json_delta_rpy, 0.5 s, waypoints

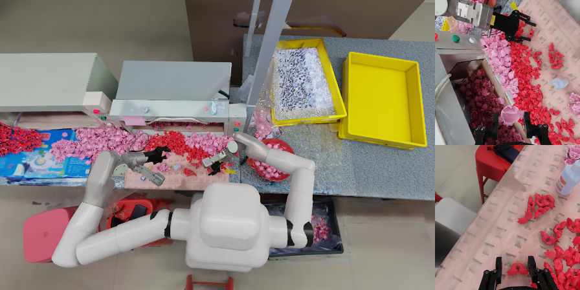R 287 99 30, -35 55 -76, 84 54 0, 38. L 304 298 247, 39 -54 -74, -64 42 -65, 37. Camera 21 40 1277, 32 2 -95, 6 -100 1

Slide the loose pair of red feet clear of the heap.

{"right": {"position": {"x": 4.8, "y": -2.8, "z": 1.9}, "rotation": {"roll": -15.4, "pitch": -9.7, "yaw": 1.1}, "grip": 0.63}, "left": {"position": {"x": 0.1, "y": -0.2, "z": 0.1}, "rotation": {"roll": 0.0, "pitch": 0.1, "yaw": 0.0}, "grip": 0.23}}
